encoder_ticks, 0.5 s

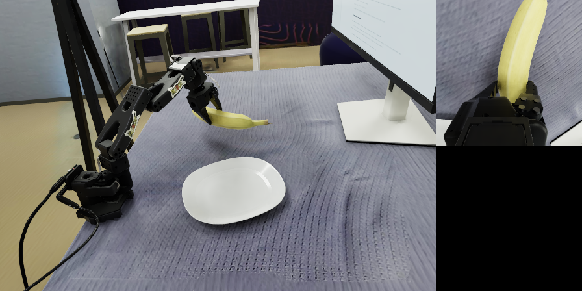R joints -60 50 -67 91 3, 268 -158 72, 24 -14 -96, 83 -48 28, 36. Camera -453 -359 409, 84 23 -49, 20 -97 -11
1370,2622,1280,3081,2082,36

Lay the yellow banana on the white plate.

1518,2230,1873,2928,2082,0
